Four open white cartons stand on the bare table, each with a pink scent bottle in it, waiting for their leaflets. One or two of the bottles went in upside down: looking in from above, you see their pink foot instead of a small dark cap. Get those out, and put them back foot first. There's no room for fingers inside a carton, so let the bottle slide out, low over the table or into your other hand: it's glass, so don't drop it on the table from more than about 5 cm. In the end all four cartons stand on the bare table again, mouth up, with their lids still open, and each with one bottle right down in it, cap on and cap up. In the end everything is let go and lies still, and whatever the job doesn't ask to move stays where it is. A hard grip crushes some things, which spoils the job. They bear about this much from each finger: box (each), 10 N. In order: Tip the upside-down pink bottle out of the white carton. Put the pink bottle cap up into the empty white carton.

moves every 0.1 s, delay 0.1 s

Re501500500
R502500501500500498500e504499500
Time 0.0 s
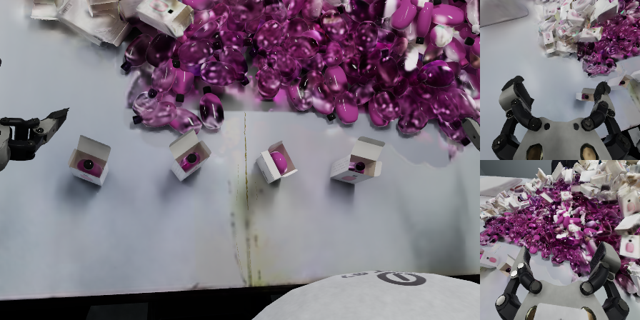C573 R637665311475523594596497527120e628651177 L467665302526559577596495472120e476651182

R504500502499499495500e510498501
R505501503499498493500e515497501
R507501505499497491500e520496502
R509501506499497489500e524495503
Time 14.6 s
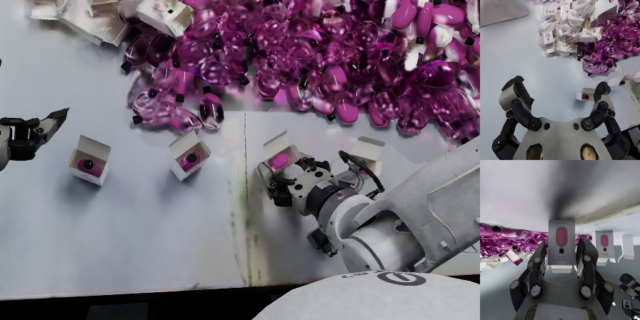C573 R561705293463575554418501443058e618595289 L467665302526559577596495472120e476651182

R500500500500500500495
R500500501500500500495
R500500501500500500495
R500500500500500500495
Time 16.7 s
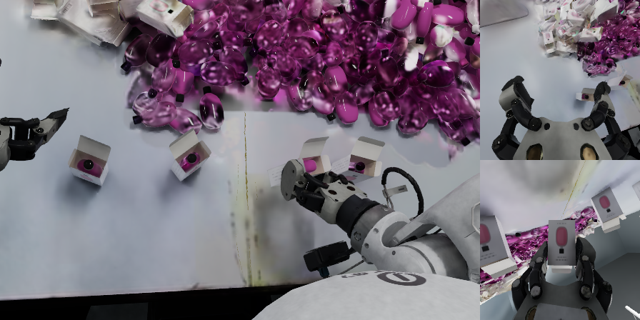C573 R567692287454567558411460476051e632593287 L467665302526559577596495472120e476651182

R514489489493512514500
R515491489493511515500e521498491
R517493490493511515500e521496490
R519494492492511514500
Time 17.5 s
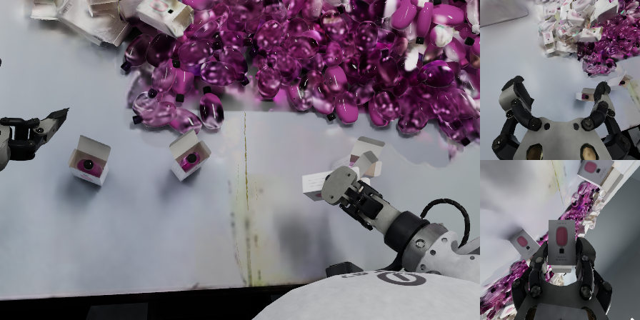C573 R580687281446560559435426515051e654590277 L467665302526559577596495472120e476651182

R525498499490512512500e521484480
R526498499490512511500e518483481
R525497498489511511500
R525497497489512511500
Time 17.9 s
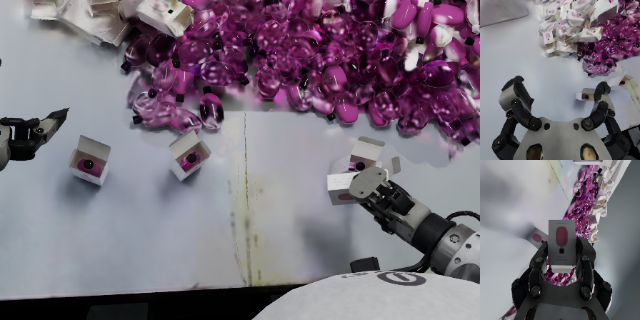C573 R589686280445560558453420538051e663585269 L467665302526559577596495472120e476651182

R525497497490512511500
R524498495489512511500
R524499497489512510500e518486471
R523500497490512510500e520489466
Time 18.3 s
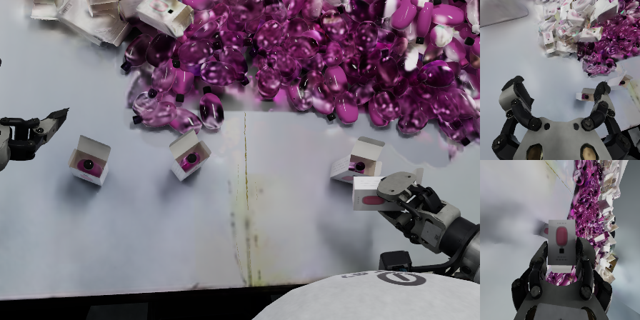C573 R598686278444561556474423558051e669578261 L467665302526559577596495472120e476651182

R523500499490514511500
R522501499490513511500
R521503500491512511500e513498471
R520505501492513511500e515502469
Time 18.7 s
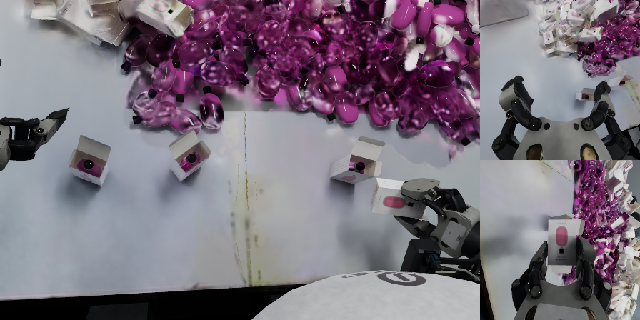C573 R607686276445562555497432573051e675574251 L467665302526559577596495472120e476651182

R519506504492514513500
R518508504492512513500
R517510506492512513500
R516512507492512513500
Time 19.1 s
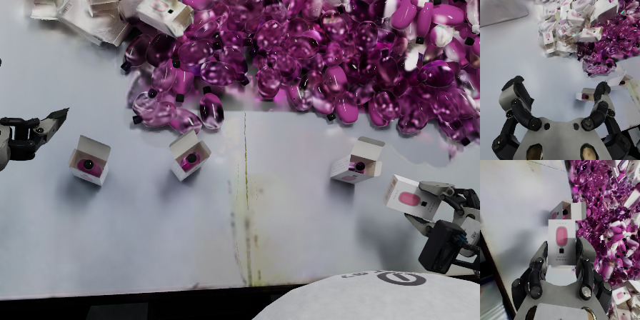C573 R614689277444560557523445580051e680577242 L467665302526559577596495472120e476651182

R515512508493511513500
R514513509493511514500
R514513510493511515500
R513512511493511515500
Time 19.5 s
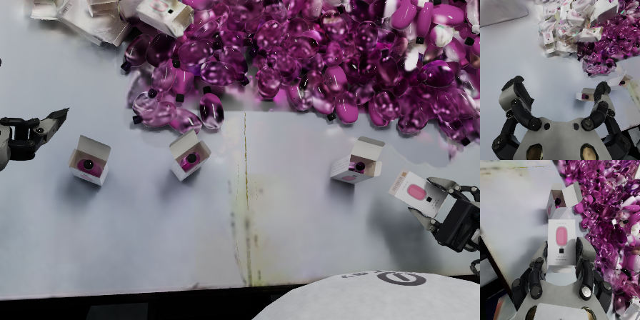C573 R619694280441556559545463581051e684583235 L467665302526559577596495472120e476651182

R512511511493510515500
R511510511493509514500
R508506509497506508500
R506505508497506508500
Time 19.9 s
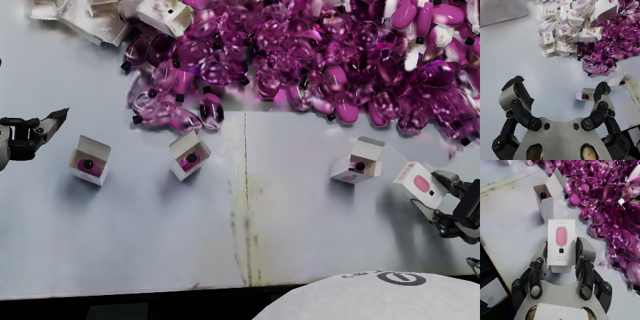C573 R623699283438551560561483577051e686591228 L467665302526559577596495472120e476651182

R505506506495506511500
R506505507496506510500
R505499504503503510500
R503495502510501511500
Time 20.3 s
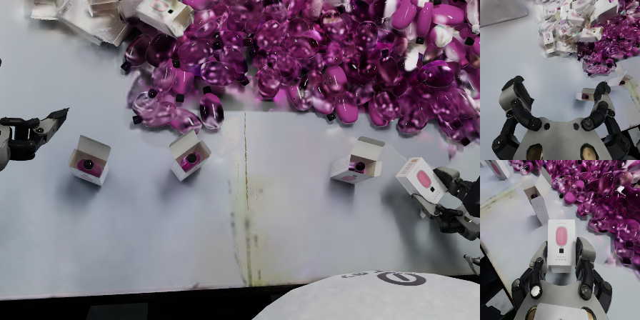C573 R625700285436545562568496574051e686598223 L467665302526559577596495472120e476651182

R504496499510501510500
R504495499510502509500
R504495500509501508500
R503497500507501507500
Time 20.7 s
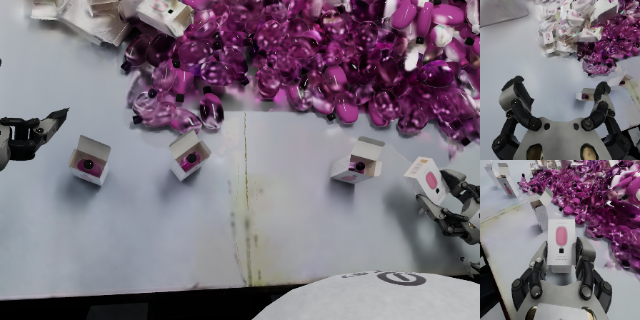C573 R625698284430526567569496573051e685606216 L467665302526559577596495472120e476651182

R503498502504501504500
hold
hold
hold
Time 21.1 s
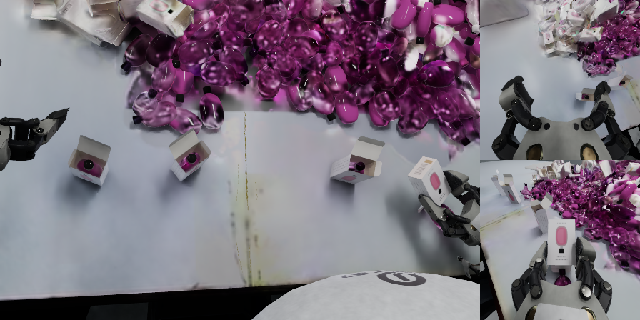C573 R626697284430520568569496572051e684611213 L467665302526559577596495472120e476651182

hold
hold
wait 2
R494497506496500496500
R488494511493500493500
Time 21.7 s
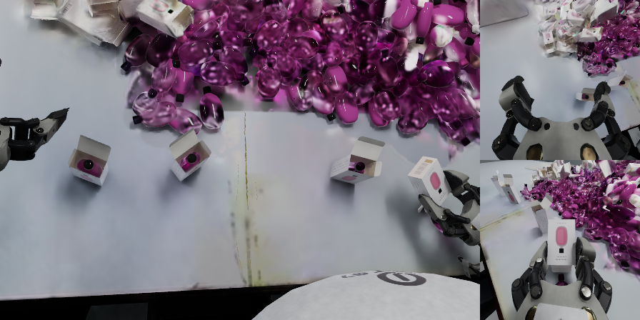C573 R626698285430521569570496572051e684609214 L467665302526559577596495472120e476651182

R485487506500498489500
R486486498507496485500
R485486494508495484500
R485486493507495483500
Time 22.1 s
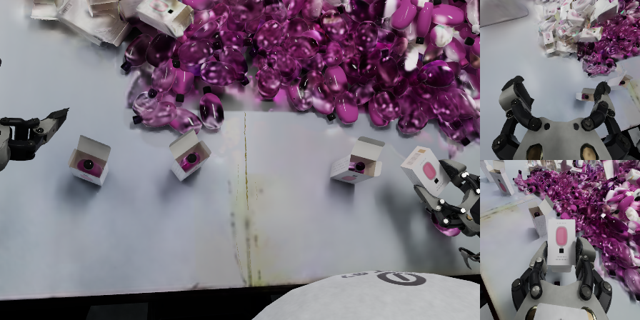C573 R622693288434531569566480572051e686599222 L467665302526559577596495472120e476651182

R484485493507494484500
R483484493507493484500
R484485495508493484500
R484484495508492485500
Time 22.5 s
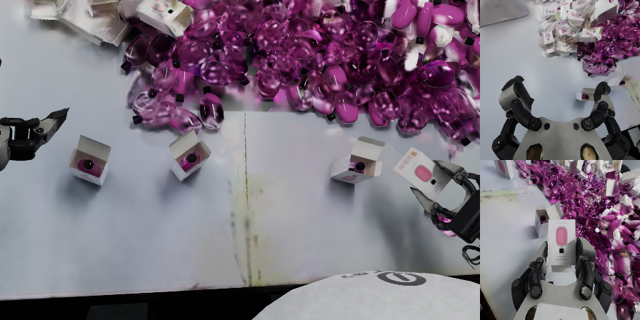C573 R616687286437537568552455573051e685588231 L467665302526559577596495472120e476651182

R485485496508492485500
R484487497508492485500
R482489499508491486500
R481490501509491486500
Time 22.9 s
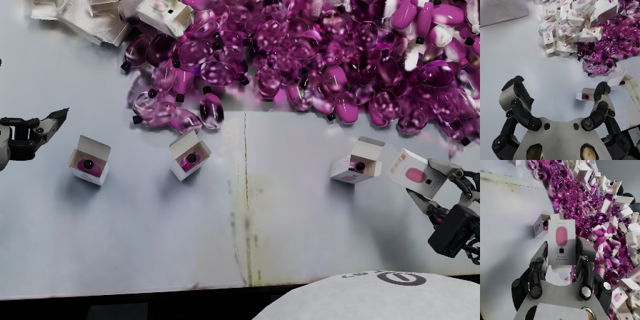C573 R611681285438542567531435570051e682581239 L467665302526559577596495472120e476651182

R480493502510491486500
R478496502509490487500e502506498
R477498503509491487500e506512489
R478496508511493488500
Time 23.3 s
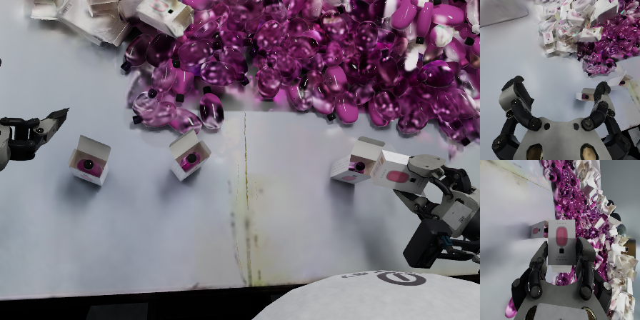C573 R603680286438545564506421561051e681580243 L467665302526559577596495472120e476651182

R476498505510491488500
R477500503509491487500
R477500503509492487500
R476499503509492487500
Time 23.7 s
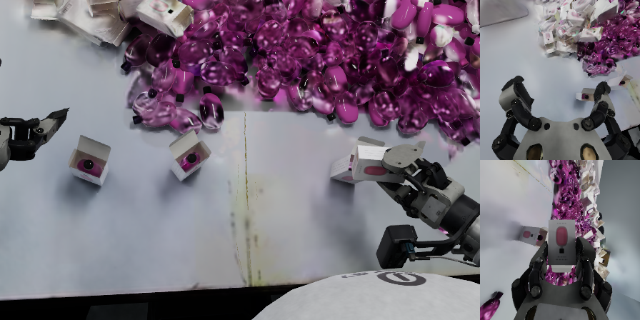C573 R594679289439547564482414547051e681586243 L467665302526559577596495472120e476651182

R477500501508492486500
R476500499507491486500
R476501498507490486500
R477501499507490485500
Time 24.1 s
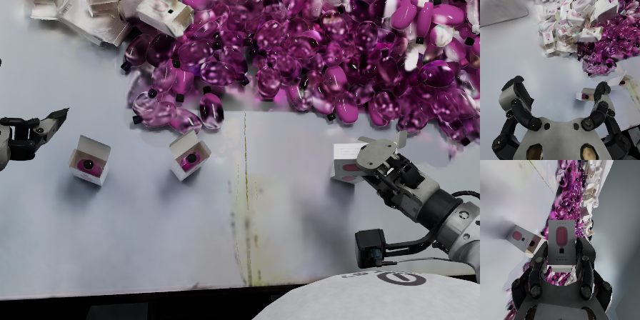C573 R587680290443552564458415532051e677590252 L467665302526559577596495472120e476651182

R478502499506490484500
R478502499505490485500
R479504499505490485500
R480505500505490485500e463495538
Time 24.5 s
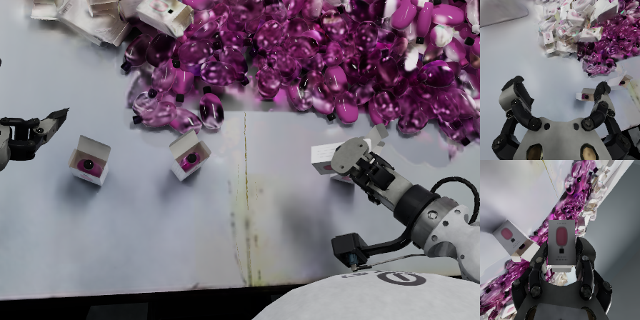C573 R579681291448558562436425516051e667590266 L467665302526559577596495472120e476651182

R481508500505489485500e459493537
R483509502506488484500
R484511501506488485500
R484512499506488486500
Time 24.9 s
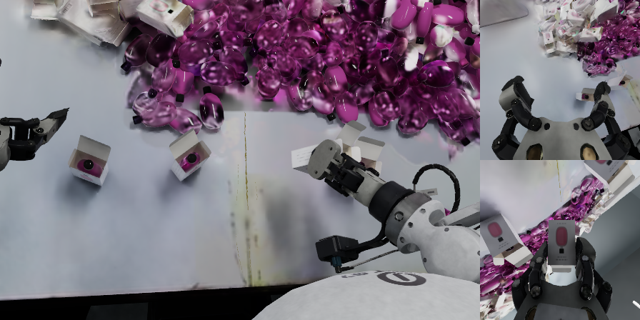C573 R573684292452564560419441498051e652589278 L467665302526559577596495472120e476651182

R486515499506488486500e456500523
R487516499506488486500e453498521
R489517500506487484500
R489518500505488485500
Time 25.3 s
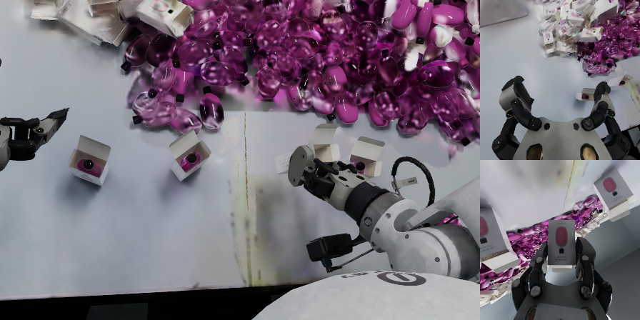C573 R568690292456568559411460479051e636589285 L467665302526559577596495472120e476651182

R489518500505488486500
R489518500504487486500e455497508
R491518500504487487500e454493506
R493515502504488488500
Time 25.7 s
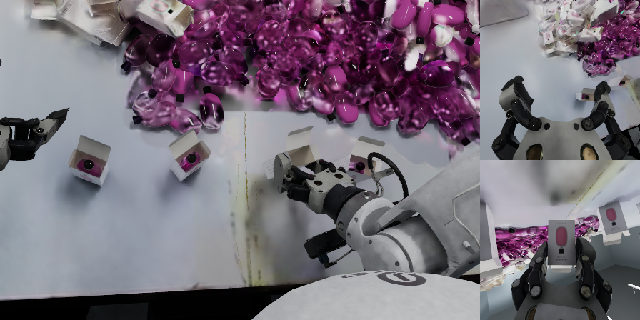C573 R563697292460572557410481460051e621589288 L467665302526559577596495472120e476651182

R497511501502492491500
R498508501502492493500
R498508501503492492500e473495499
R498508501503492493500e471495498
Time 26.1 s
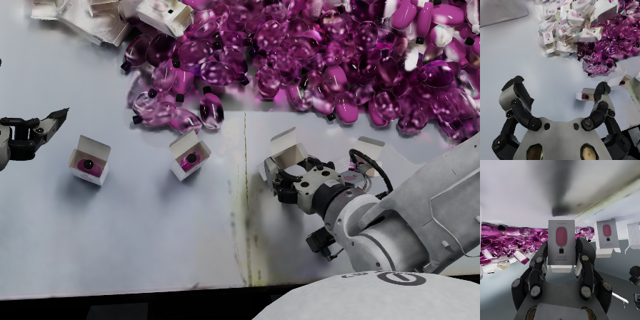C573 R562701293462575555415495448051e611588289 L467665302526559577596495472120e476651182

R498505501502494495500
R501506501501498497500
R501507500
R501509499
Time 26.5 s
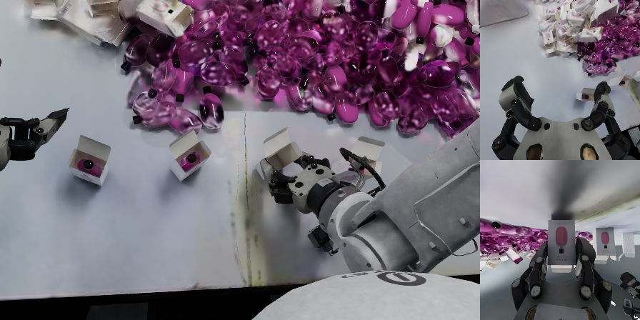C573 R561704293463575555418501443051e604587288 L467665302526559577596495472120e476651182

R501505499
R500502498e494499499
R500501498e494498499
hold
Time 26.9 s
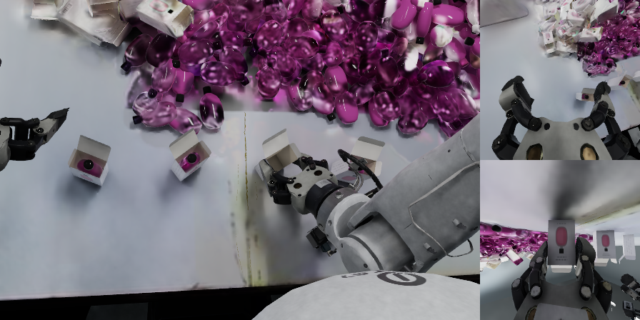C573 R561705293463575555418501443051e603589288 L467665302526559577596495472120e476651182

hold
hold
hold
R501501499499500500514
R501501500499500500513
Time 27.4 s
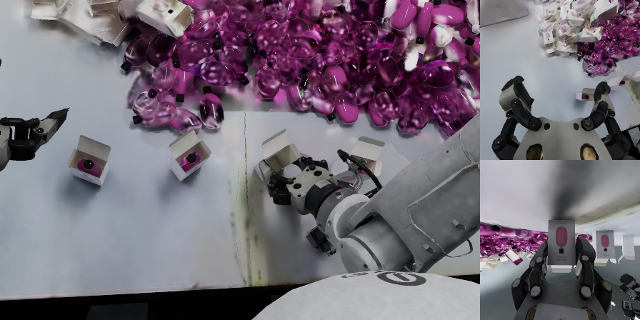C573 R561705293463575554418501443053e602588288 L467665302526559577596495472120e476651182

R500499501500500500508
R499499500
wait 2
R502487494496500498500
R506475489493500496500
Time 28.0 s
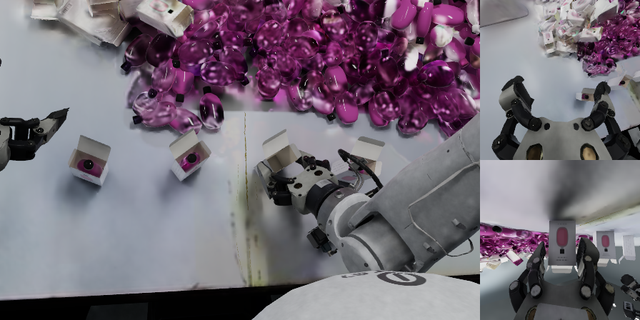C573 R562705292464577553418501443062e603586287 L467665302526559577596495472120e476651182

R506462491490500494500
R505456493486500492500
R514466495488498493500
R525481494490497494500
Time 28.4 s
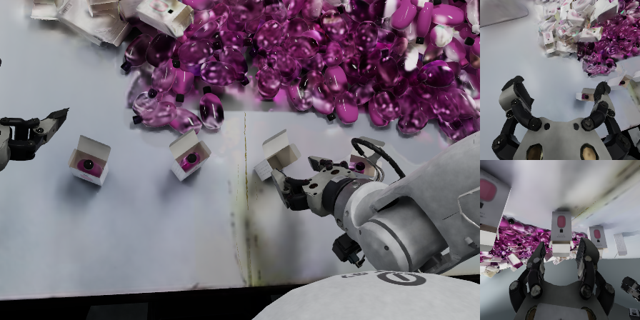C573 R565692287473589538418500442062e606566283 L467665302526559577596495472120e476651182

R526492493492498495500
R527493494493498495500
R532495490491498494500
R529495492492499494500
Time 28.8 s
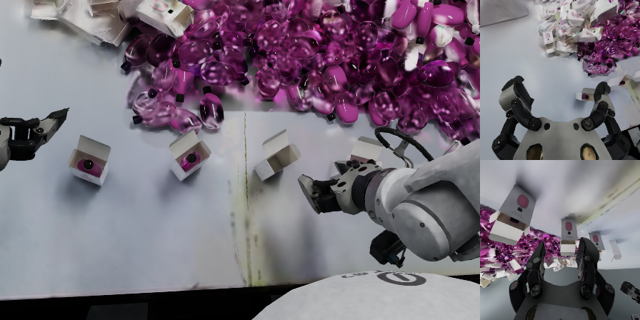C573 R576689283479595524421498439062e610554277 L467665302526559577596495472120e476651182

R529497493492498494500
R532498491490497493500
R531498493492498494500
R530500497493498494500
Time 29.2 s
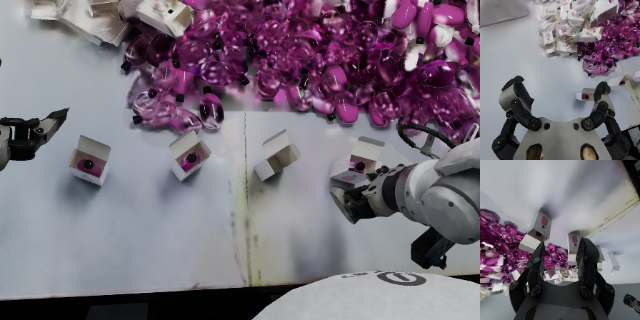C573 R589688278489599510424498436062e612548273 L467665302526559577596495472120e476651182

R534502495491498493500
R531502497492498493500
R532504497492498493500
R534506497491497492500
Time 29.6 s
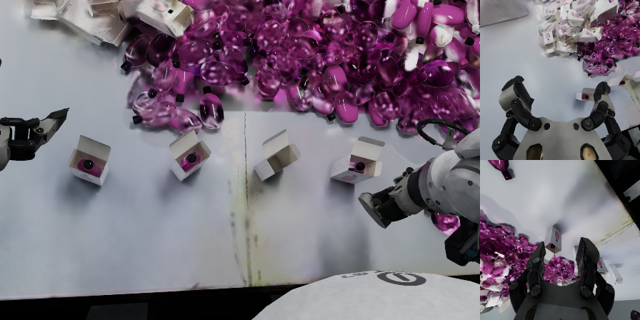C573 R602689276498600497426497433062e612547272 L467665302526559577596495472120e476651182

R532507497492498493500
R531508498492498493500
R534509497491497492500
R531509499492497492500
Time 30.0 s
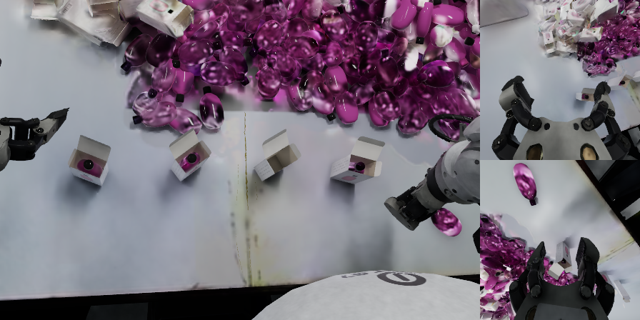C573 R615691274510598485428496430062e611550274 L467665302526559577596495472120e476651182

R531510499492498492500
R530510499492497492500
R527509499493497493500
R517506499496499496500
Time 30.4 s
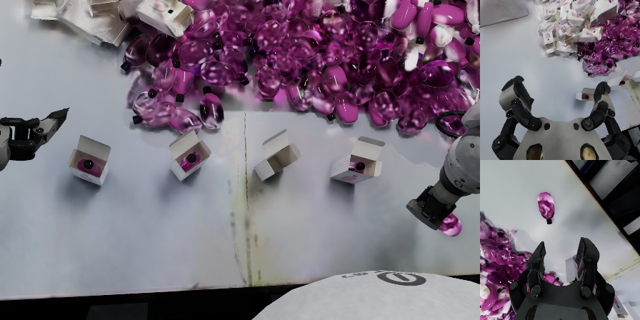C573 R627695274522594475431497428062e609555278 L467665302526559577596495472120e476651182

R514505500496499497500
R514505500496499496500
R513505501497499496500
R510504500497499497500
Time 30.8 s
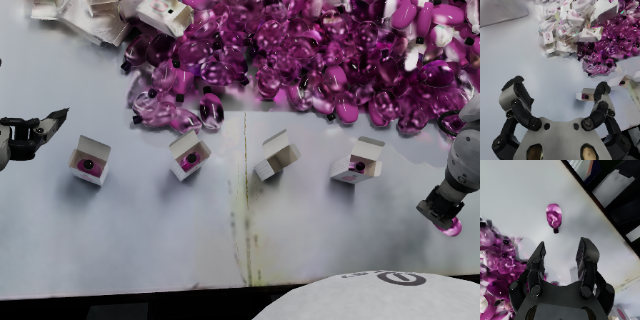C573 R633697274528591470432497427062e608560280 L467665302526559577596495472120e476651182

R509503500497499498500
R508503500498499498500
R508503500498499498500
R508503500498499498500
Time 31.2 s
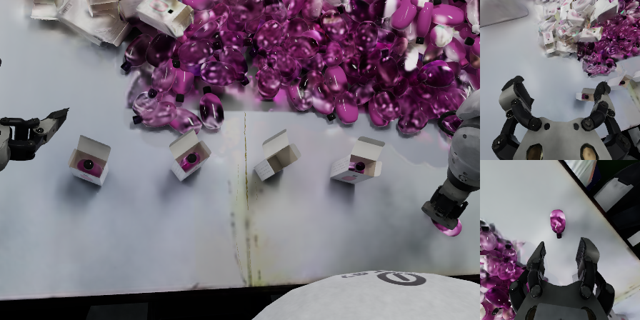C573 R637698274531589467433496426062e608562282 L467665302526559577596495472120e476651182

R507502501498499498500
R504501500
hold
hold
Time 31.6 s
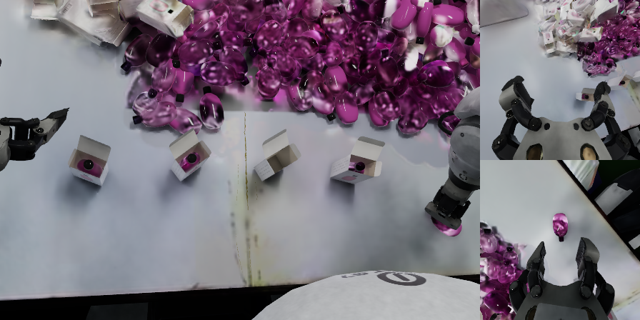C573 R639699274533588466433496426062e607564282 L467665302526559577596495472120e476651182

hold
R499506502494498494467
R498512503489496488467
R493519505488495488479
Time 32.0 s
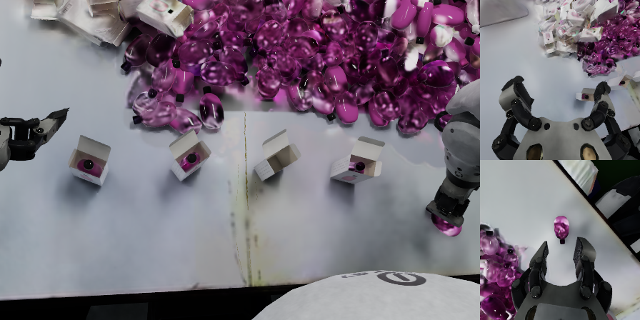C573 R639700274540583461434497425043e605568284 L467665302526559577596495472120e476651182

R494519503489496490495e493539509
R495516502493497493500e502530507
R497514500497499497500
R498511499
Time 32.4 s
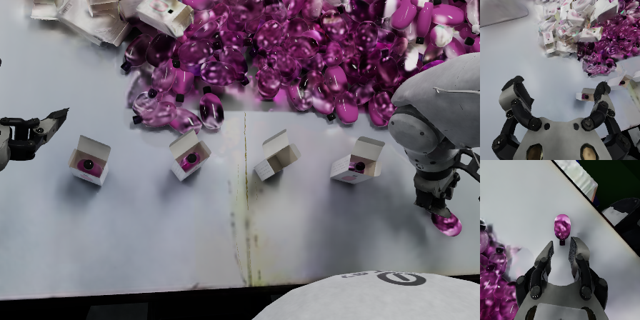C573 R638706275553571454438496422030e601581287 L467665302526559577596495472120e476651182

R500509500
R500508500e510507502
R501508500e512507502
R498508499
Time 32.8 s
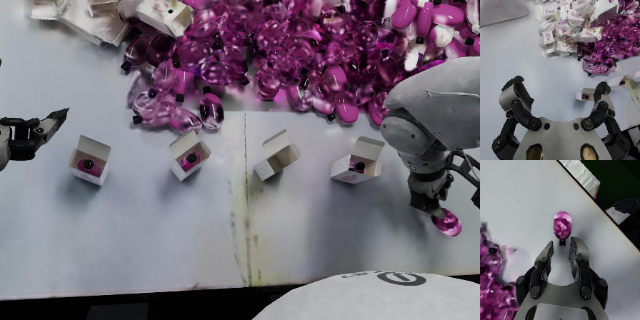C573 R638709275554571454438496422030e603585287 L467665302526559577596495472120e476651182

R499507500
R499504500
hold
hold
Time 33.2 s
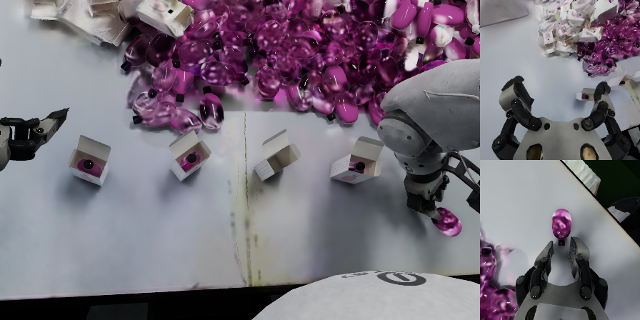C573 R638711275553571454438496422030e604587288 L467665302526559577596495472120e476651182

hold
R500500500500500500470
R500500500500500500469
R500500500500500500483
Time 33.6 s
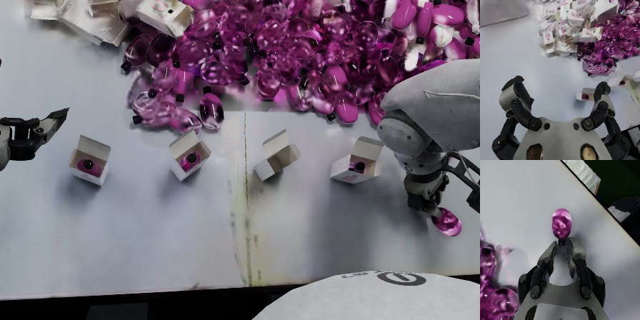C573 R638711275553571454438496422014e604587288 L467665302526559577596495472120e476651182

R500500500500500500489
R500500500500500500489
R500500500500500500489
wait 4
R500492500502500502490
R500483500504500505490
R486477502508502509490
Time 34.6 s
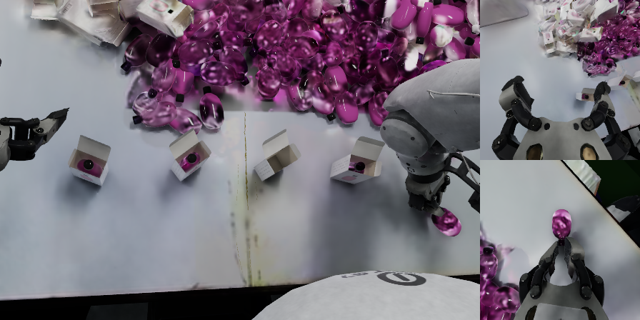C573 R637710275552573455438496422011e605583287 L467665302526559577596495472120e476651182

R472476504511504512490
R463474506512505513490
R462473506513505513490
R460473506513505513490
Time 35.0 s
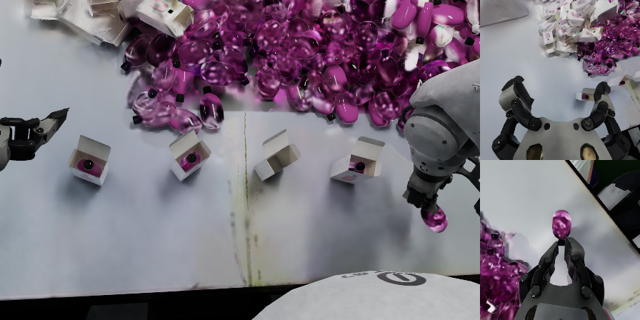C573 R626701276536587465435497424011e608567283 L467665302526559577596495472120e476651182

R460473505513505513490
R459474507514505513490
R459474507514505513490
R462477507513504512490
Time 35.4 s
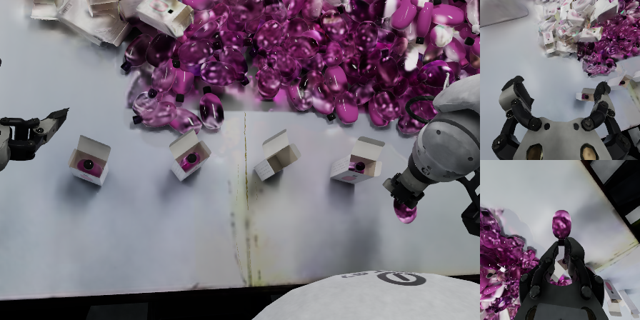C573 R609691279515597481429498429011e613552276 L467665302526559577596495472120e476651182

R466480506511503510490
R474485504509502508490
R473486505510503508490
R470485506511504509490
